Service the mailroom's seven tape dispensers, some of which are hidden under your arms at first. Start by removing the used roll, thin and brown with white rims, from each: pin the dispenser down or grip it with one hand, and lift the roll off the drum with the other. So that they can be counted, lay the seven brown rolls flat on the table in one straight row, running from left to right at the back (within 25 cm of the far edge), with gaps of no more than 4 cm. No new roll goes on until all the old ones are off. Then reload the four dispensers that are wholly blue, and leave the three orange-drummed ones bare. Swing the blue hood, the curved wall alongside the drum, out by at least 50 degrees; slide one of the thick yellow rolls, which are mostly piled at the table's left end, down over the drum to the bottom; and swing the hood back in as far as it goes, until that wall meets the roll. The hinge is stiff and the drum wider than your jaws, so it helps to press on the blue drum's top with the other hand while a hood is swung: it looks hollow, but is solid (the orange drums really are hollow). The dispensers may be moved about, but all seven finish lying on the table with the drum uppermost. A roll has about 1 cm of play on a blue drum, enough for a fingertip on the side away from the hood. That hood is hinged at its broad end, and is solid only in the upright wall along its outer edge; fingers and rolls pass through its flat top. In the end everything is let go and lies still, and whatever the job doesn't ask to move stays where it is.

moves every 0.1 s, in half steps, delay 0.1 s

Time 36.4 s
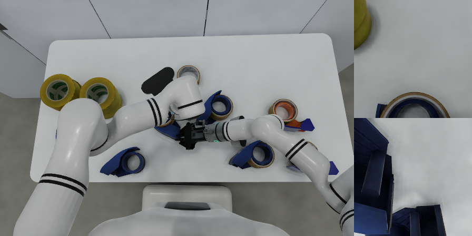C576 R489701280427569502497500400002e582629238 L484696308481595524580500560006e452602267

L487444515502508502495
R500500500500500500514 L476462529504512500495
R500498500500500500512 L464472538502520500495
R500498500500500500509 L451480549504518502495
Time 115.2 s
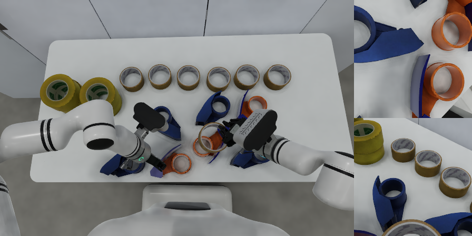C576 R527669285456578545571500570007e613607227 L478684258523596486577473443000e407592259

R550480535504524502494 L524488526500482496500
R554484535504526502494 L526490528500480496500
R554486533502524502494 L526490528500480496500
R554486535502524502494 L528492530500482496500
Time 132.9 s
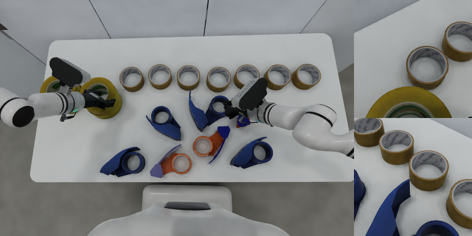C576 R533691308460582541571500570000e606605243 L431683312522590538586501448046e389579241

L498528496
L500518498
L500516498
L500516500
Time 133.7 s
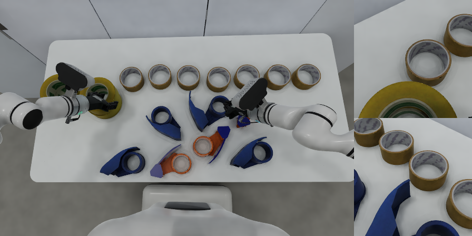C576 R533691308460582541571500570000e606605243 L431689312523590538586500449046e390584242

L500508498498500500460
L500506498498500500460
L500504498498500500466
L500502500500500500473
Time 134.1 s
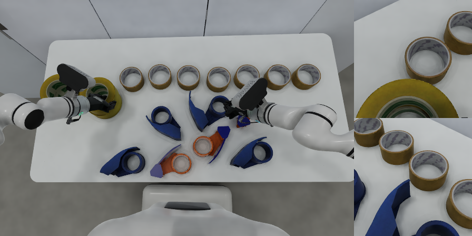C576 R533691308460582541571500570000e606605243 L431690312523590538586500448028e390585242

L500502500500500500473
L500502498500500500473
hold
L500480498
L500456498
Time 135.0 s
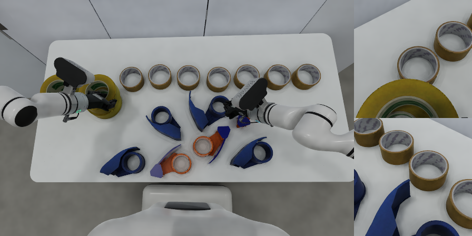C576 R533691308460582541571500570000e606605243 L435680311524590536584499446028e390578242

L550476499502508500490
L572478498502512500490
L572484498502510500490
L574490495502512500490
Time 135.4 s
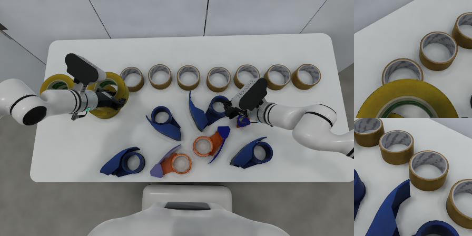C576 R533691308460582541571500570000e606605243 L445677310525590535582499443028e392576246

L574492495502512500490
L574494495502512500490
L576496495502512498490
L575498493502512498490
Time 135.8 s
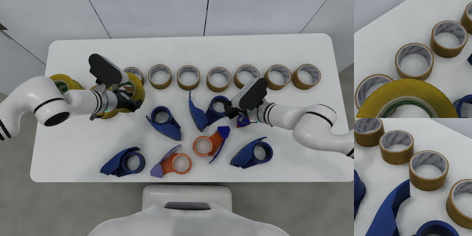C576 R533691308460582541571500570000e606605243 L459676308527590534578500437028e397578252

L573500492500512500490
R506496500502496500500 L574500495500512500490
R512490501502492500500 L574500497502510500490e536530528
R518490501500492500500 L572502496502510500490e538532526
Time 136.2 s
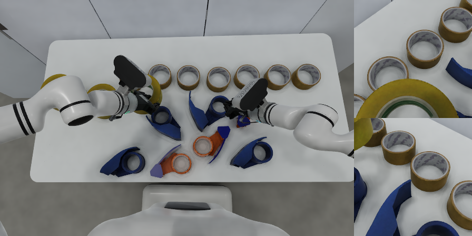C576 R533690308459582540569500572000e606604243 L473677306530590531573500432028e404581258

R518488503500490500500 L574502495500510498490
R520488501500488500500 L574500497502510498490
R526486504500488500500 L574500499502510498490
R530488504500488500500 L572504494502512500490
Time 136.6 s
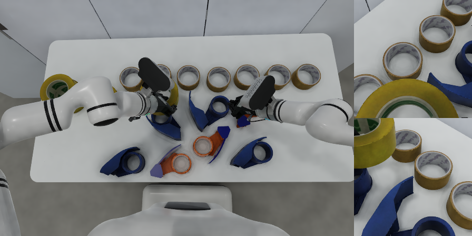C576 R537688308455582536562500578000e609598243 L487679305532590529568499427028e412586264

R532488506500486500500 L572506496502510500490
R534490502498486500500 L572506494502510500490
R536490502498488500500 L572504494500510498490
R536494502500486500500 L572504494500510498490e553524511
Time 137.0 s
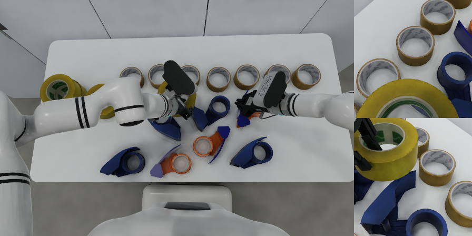C576 R542686308451582530552499586000e610597242 L501681303534590527563500422028e423590268

R534496502500486500500 L572504496502510500490e556524509
R532500502498488500500 L574504495502510498490
R530502502498486500500 L574504495502510498490
R530504502498486502500 L574504497500508498490
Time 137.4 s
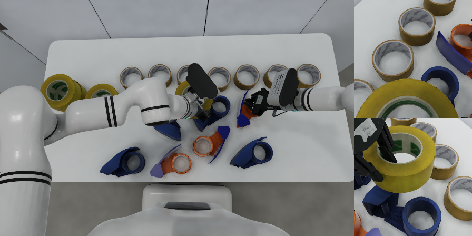C576 R549685307449582524541499591000e610598241 L515683302535590525557500418028e434594270

R526502504498488502500 L570502496500508498490
R516502503 L548498499
R508500502500496500500 L540498498502504498490
R506502500500494500500 L538500500502506498490
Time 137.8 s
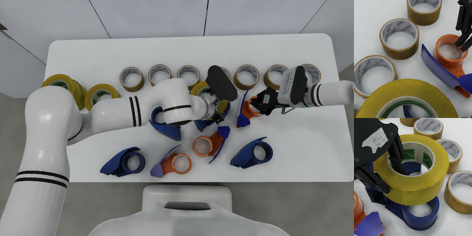C576 R554686308447582519534499594000e608599243 L526685300536590523553500415028e445595270

R508502502500496502500 L540498498500506498490
R506500502500496502500 L532498502
L522496503
R500498502 L518496501502502498490
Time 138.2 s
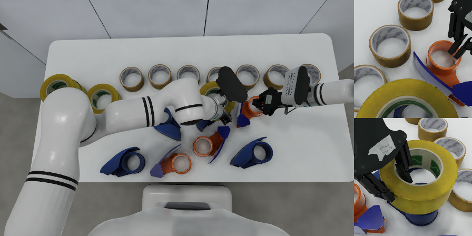C576 R556687307446582517530500595000e607600244 L532686300537590522551500414028e450596270

R502500500500496500500 L520494503
R504502500 L520496503
R502500502500498500500 L520496503500502498490
R502500502500496502500 L520496501
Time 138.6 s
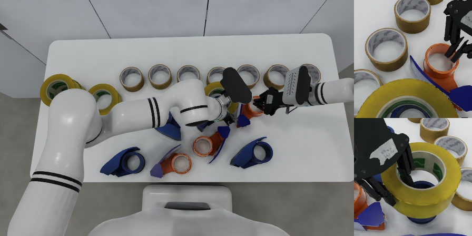C576 R557687307446582516528500596000e606600245 L534686299537590521550500413028e453597269

R502500502 L518494503502502498490
L514494503
L508494504
L504494506
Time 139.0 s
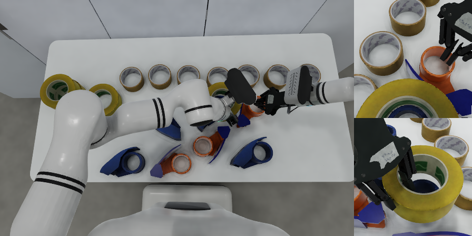C576 R557688307445582515527500596000e606601245 L536686299538590521549500413028e455597269

L504492506
L504492506
L504494506
L504494504
L502496504
hold
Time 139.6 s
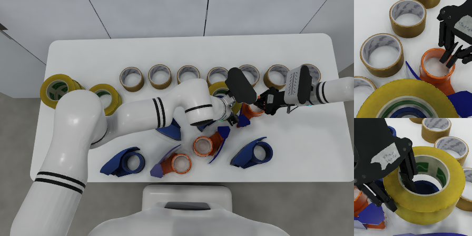C576 R557687308445582515527500596000e605601246 L537686299538590521548500413028e455597269

hold
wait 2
L500514500
L502530500
L498538494
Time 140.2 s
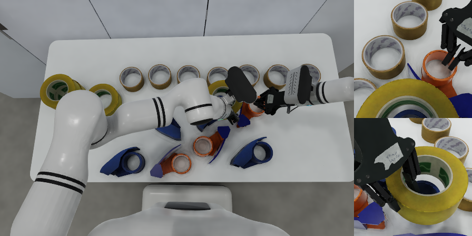C576 R557687308445582515527500596000e605601246 L537687300539590522549500413028e455597269

L498536492
L500538494
L500544494
L501544490
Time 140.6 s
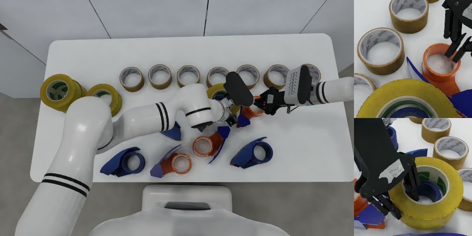C576 R557687308445582515527500596000e605601246 L538693300539589522548501413028e457601267

L499548484
L497544484
L495542488
L495528490496500502514
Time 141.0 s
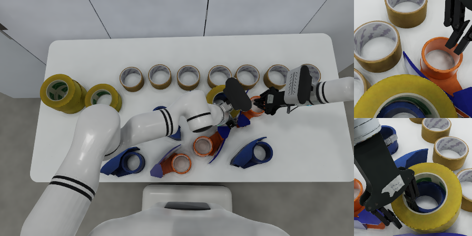C576 R557687308445582515527500596000e605601246 L539700300539589522548501412029e459605265

L493516490496498502507e506494500
L493510492498498502505e504492504
L496504498
L498490496
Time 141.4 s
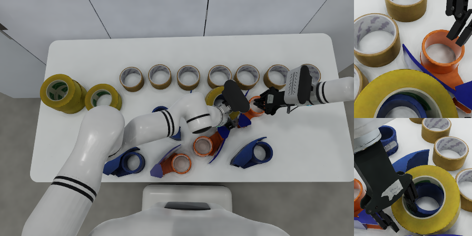C576 R557687308445582515527500596000e605601246 L538703299539589522549500413036e459605265

L498476494
L500460498
L498452500
L498470500
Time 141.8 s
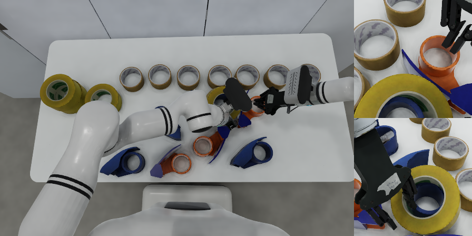C576 R557687308445582515527500596000e605601246 L538697298539590521549500413036e458602266

L496492500
L496504496
L496504496
L496504496
L496504496
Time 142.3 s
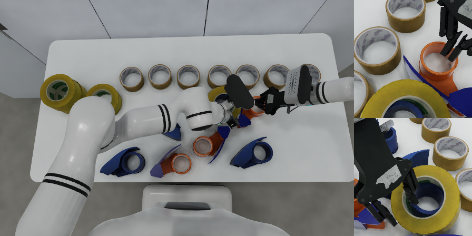C576 R557687308445582515527500596000e605601246 L538694299539589522549500413036e457600267

L496504498
hold
hold
hold
R490502501 L486500505500498500464
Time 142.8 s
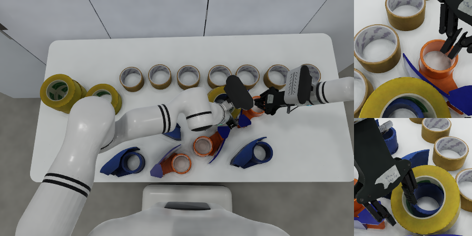C576 R557687308445582515527500596000e605601246 L538694298539590522549500413036e457600268

R482506501500502500500 L469498510500496500464
R470508500500504498500 L453496519500494500477
R464510498500504498500 L445492523
R458510497502504500500 L438490524500494500500
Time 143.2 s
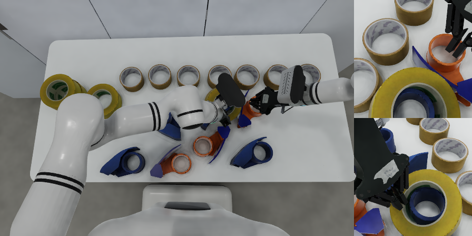C576 R553688308445582517530500596000e605601245 L531694300538590522551500414000e451599269

R456512497502506500500 L438490524500492500500
R454514497500504500500 L439490522500492502500
R454514499500504500500 L437488522500492502500
R458520503502504500500 L437490522500492500500
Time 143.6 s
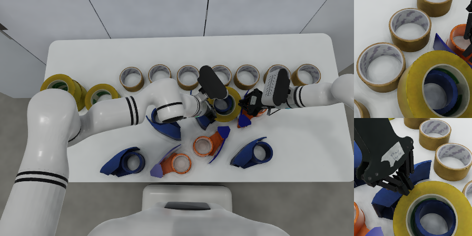C576 R544691308446582519534500594000e604603245 L519691305537590524555500416000e441597270

R460524504502504500500 L436492524500492500500
R468526504 L438496524500494500500
R474526506500502500500 L440498524500494500500
R484526507 L447514521500492498500
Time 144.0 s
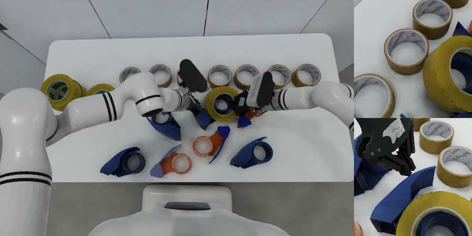C576 R536695309446582521537500593000e601606247 L507690309535590525558500419000e432595269

R488526507 L457528517500492498500
R492524504 L471540510
R498522502 L486542505
R504518496 L500540498
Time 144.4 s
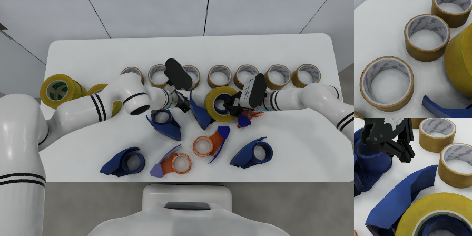C576 R534700310447582521537500593000e598609248 L499696313534590527561500421000e427598267

R508514494 L500538498
R508510496 L514522507
R506506498 L523508513
R506506496 L537498522e538514502
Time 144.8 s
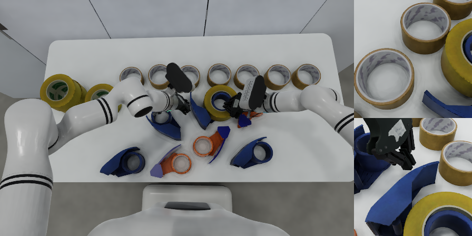C576 R534701310446581522537500593000e597610248 L500702313534590527562500421000e431602266

R506506496 L538498528
R506506496 L543500525
R506506496 L543500523
R506506496 L547500517
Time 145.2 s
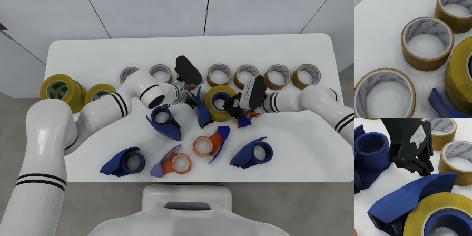C576 R534701310446581522538500593000e597610248 L507702319534590527561500421000e439604267

R506506496 L547500513
R506506496 L542500507
R506506496 L536500504
R506506496 L532500502
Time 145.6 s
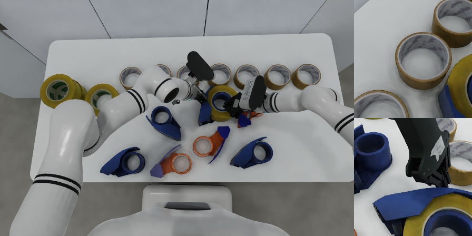C576 R534701310446581522538500593000e597610248 L515702322534590527562500421000e449605267

R506506496 L532498500
R504506496 L534498496
R504506496 L541498492
R508488494 L531488492
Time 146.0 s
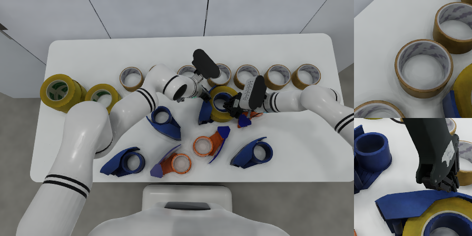C576 R534701310446581522538500593000e598610247 L518702324533590528562502422000e455604266

R510468495 L518478493
R510446497 L500452496
R510434499 L488430501
R506456500 L492454500
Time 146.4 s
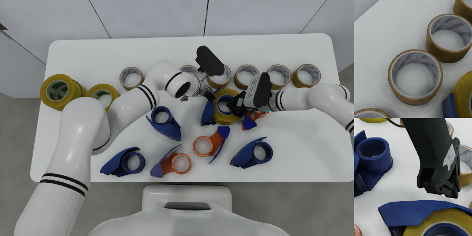C576 R536694309447582522538501592000e601606247 L521695322535590526562499422000e454602267

R500484502 L494486504
R496498498
R496498498
R496498498
hold
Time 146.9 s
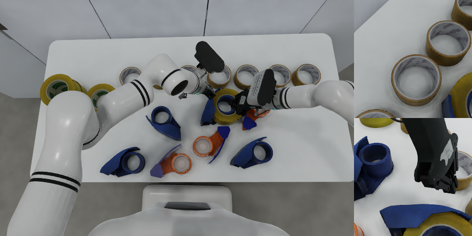C576 R537691309447582522538500593000e603603247 L520691322535590527562500421000e450598269

hold
hold
R513498489500496500500 L509500487500504500500
R525498478502494502500 L520498471500508498500
R538496464500494504500 L531498456502516496500
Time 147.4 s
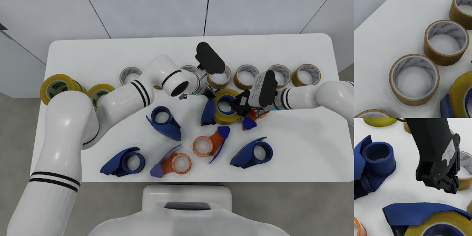C576 R538691307446582521536499593000e604603245 L521691321535590526560500420000e450598269

R543496457500492504500 L535496450502518494500
R547494455500490504500 L537496446500520494500
R547494453500490504500 L537496446502520496500
R549494455500490504500 L537496446502520496500
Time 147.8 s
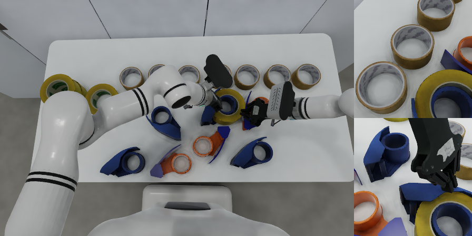C576 R547690298443580517528499596000e610603238 L528690310541588522549499413000e448599269

R549494455500490504500 L542496442500520494500
R551494455498492504500 L541496444500520494500
R551496455498492504500 L542498440502522494500
R551496455500492504500 L542496440502520494500
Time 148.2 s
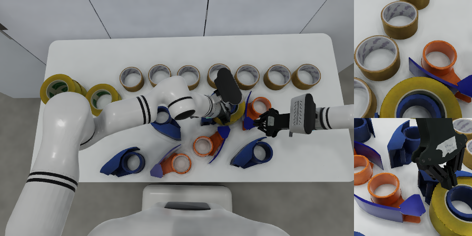C576 R557689289439579512520500598000e614602231 L535689299547587517536499407000e448600269

R551496455500492504500 L540496438500520494500
R551494455500490506500 L542496440500520494500
R549494457500492506500 L542496440500520496500
R551496457498492504500 L542496440502522496500
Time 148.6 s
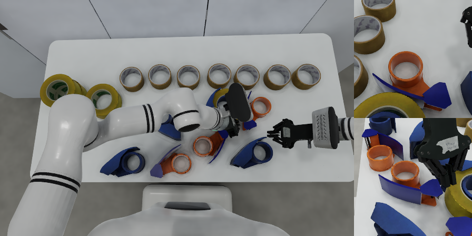C576 R566688279436576508511499599000e616602226 L542689288552585511523499403000e450601268

R547494459500492504500 L541496444502520494500
R530496476 L526498462500512496500
R525498478500498502500 L522498467500510496500
R523496477500494502500 L522496469500512496500
